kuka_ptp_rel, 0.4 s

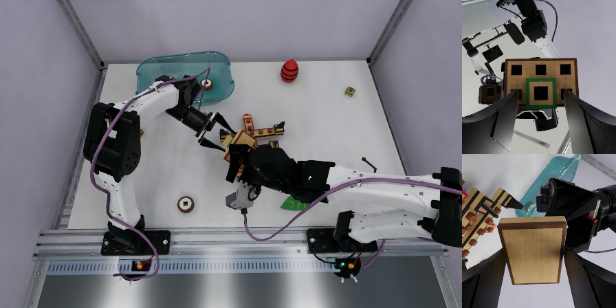R joints 67 68 43 -13 14 -102, 203 -4 193, 51 63 -58, 5 65 76, 63. L joints -23 112 84 -68 65 -55, 242 24 193, -39 -82 -41, 71 -55 44, 52. Camera -165 17 872, 48 0 -88, -1 -100 -1

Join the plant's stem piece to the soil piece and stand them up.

R: PTP_REL {A1 0.00, A2 0.00, A3 0.08, A4 -0.02, A5 -0.14, A6 -0.01}
R: GRIP(49.4)
L: PTP_REL {A1 -0.06, A2 -0.25, A3 0.03, A4 0.13, A5 0.18, A6 -0.18}
L: GRIP(18.1)
